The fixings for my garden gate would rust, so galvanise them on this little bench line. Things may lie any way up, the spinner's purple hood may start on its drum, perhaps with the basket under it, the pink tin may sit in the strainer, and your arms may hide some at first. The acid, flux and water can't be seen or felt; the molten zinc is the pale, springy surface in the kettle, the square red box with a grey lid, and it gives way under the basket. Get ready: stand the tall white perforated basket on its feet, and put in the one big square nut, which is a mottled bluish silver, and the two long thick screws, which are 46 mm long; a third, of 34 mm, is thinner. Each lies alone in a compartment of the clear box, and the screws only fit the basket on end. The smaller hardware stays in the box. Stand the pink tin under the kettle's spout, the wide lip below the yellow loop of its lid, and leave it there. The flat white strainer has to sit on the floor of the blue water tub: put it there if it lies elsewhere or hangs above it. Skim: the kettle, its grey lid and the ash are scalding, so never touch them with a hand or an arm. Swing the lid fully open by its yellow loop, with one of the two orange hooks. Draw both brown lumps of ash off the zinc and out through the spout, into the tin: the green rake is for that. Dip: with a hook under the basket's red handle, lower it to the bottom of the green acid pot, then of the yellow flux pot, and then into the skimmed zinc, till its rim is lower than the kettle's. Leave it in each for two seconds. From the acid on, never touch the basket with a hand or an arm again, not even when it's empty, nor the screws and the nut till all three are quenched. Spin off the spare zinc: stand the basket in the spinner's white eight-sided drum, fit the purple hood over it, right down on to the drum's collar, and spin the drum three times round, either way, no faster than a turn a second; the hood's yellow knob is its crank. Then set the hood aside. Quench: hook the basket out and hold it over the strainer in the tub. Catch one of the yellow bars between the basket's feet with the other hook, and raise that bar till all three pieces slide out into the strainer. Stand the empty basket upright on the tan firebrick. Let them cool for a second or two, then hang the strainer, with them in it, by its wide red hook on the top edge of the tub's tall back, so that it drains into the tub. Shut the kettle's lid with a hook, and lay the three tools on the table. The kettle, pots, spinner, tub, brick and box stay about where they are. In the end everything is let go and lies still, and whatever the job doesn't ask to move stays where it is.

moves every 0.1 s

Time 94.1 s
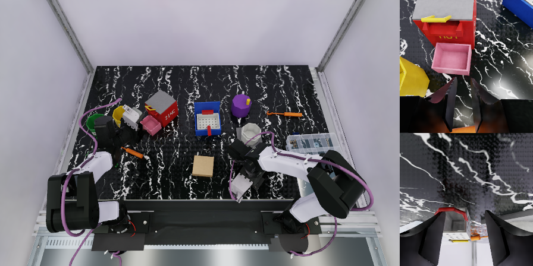C560 R557733350518597517422504562056 L443715384550541576581509442018

R496458494500501501512
R492458497501500503500
R489461497502500504500
R493474497501499503500
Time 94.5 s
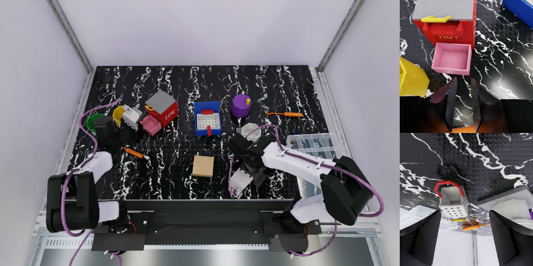C560 R555723351516597519422501563062 L443715384550541576581509442018

R497485496500500502500
R500494495
R499495496
R499495497
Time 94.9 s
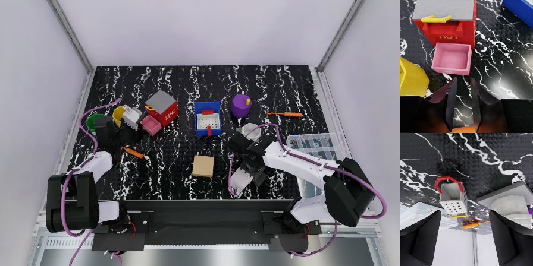C560 R555722350516597519422501563062 L443715384550541576581509442018

R498495497
R498495497
R498495496
R498495497
R497495498
R497495500
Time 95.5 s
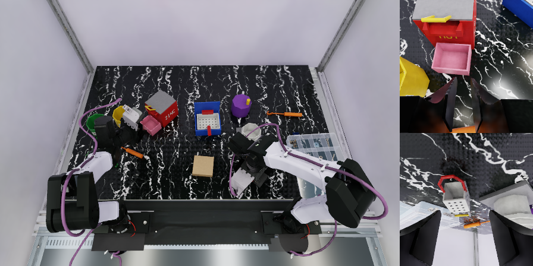C560 R556721350517597519423501563062 L443715384550541576581509442018

R496497501
R496498501
R497499501
R498500500
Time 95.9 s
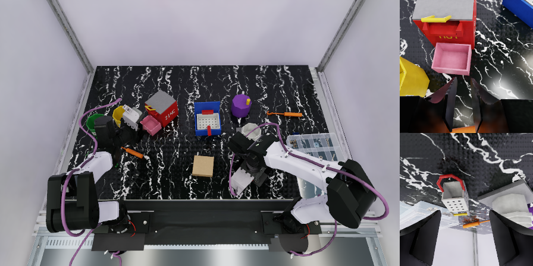C560 R555721350516597519422500563062 L443715384550541576581509442018

hold
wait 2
R506479491497500496500
R513458481493500492500
R511441481494500493500
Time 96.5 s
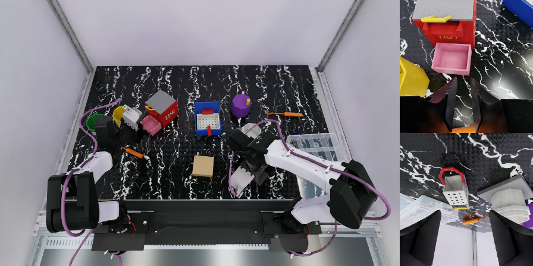C560 R554713349516597518422502562062 L443715384550541576581509442018

R511436481495501494500
R505441487497501496500
R497446494499501498500
R497466497
